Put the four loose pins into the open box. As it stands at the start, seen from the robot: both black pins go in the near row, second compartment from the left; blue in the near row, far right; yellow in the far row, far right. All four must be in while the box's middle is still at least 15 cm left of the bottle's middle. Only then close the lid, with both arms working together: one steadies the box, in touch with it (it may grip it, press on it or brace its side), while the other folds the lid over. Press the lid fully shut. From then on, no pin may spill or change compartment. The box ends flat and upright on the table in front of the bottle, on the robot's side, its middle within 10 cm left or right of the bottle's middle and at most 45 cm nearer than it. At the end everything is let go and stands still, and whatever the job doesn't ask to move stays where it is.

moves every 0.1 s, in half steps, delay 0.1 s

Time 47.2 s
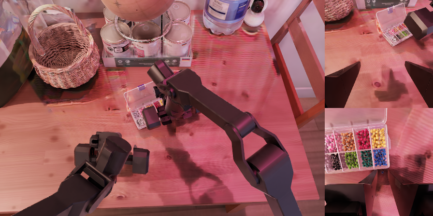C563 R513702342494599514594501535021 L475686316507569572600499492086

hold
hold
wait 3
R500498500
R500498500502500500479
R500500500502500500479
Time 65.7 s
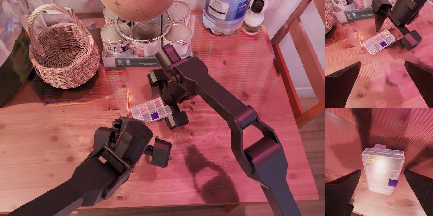C563 R501698351463593506536521409085 L491676320517569570597499477086

hold
hold
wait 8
R498502500500500500495
R500500500500500500495
R500502500500500500492
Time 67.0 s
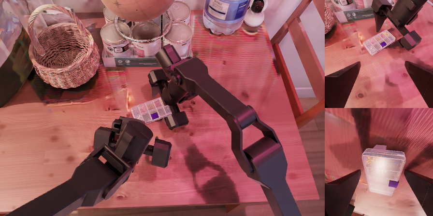C563 R500699351463593507536521409077 L491676320517569570597499477086

R500504500500500500492
R500502500500500500492
R500502502500500500492
R500500500500500500492
R500500500500500500492
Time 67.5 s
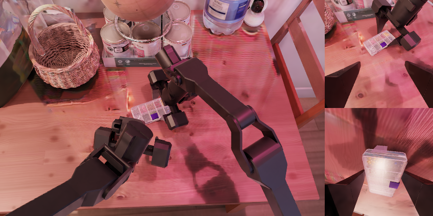C563 R500699351463593507536521409065 L491676320517569570597499477086

R500502500500500500492
R500500500500500500495
R500502500500500500495
R507466490500500500506
R515432481
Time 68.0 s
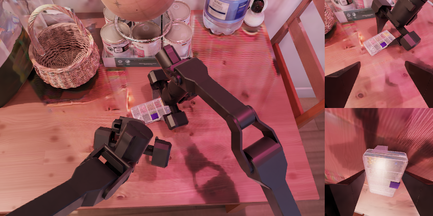C563 R501698351463593507536521409064 L491676320517569570597499477086

R511446487
R502474496
hold
hold
R500496502
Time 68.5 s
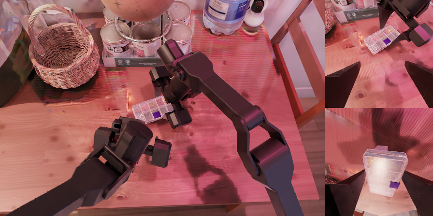C563 R502691349463593507536521409064 L491676320517569570597499477086

hold
hold
R498496500
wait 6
R519502511
R572506535500506498500
R642512560500512498500
R700520565500516498500
R731524556500518498500
R734522534500518498500
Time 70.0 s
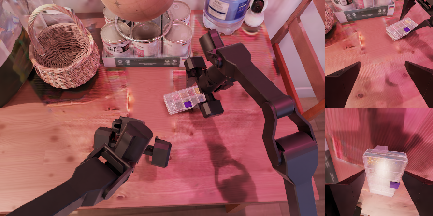C563 R538694361465593511527521406064 L491676320517569570597499477086

R714518510500518500500
R669514493500514500500
R603508489502508500500
R541504493
R504502498
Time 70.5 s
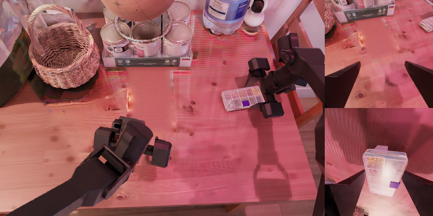C563 R574696361466593515517522404064 L491676320517569570597499477086

hold
hold
hold
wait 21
R498504500
R498508500
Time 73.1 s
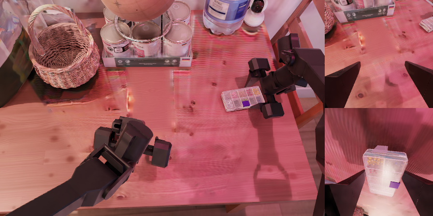C563 R574696361465593515517522404065 L491676320517569570597499477086

R500508500
R502508500
R500508500
R500504500
R500504500
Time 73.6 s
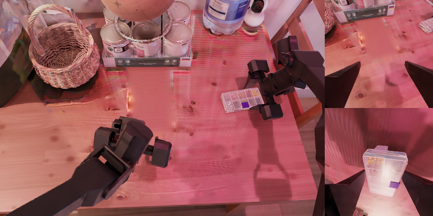C563 R574698361465593515517522404065 L491676320517569570597499477086

R500506500
R500508500
R500500500
R500500500
hold
